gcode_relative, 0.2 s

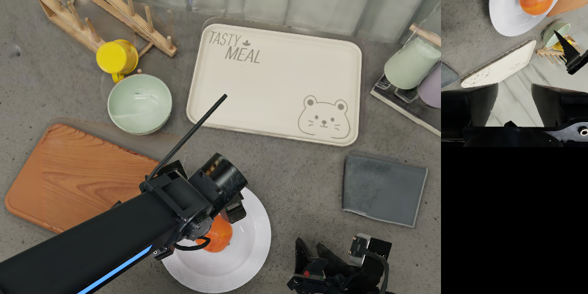R 288 -170 188, 77 38 -52, -1 82 57, 44. L 313 15 133, 11 -4 -99, -52 85 -9, 86. Camera 182 -38 862, 36 4 -93, 11 -99 0

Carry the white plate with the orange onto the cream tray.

T1 G91 G1 X-7.5 Y19.1 Z-40.5 A7.1 B10.0 C1.0 S43.7
T2 G91 G1 X-1.8 Y19.3 Z17.0 A2.5 B-4.0 C-10.7 S85.8
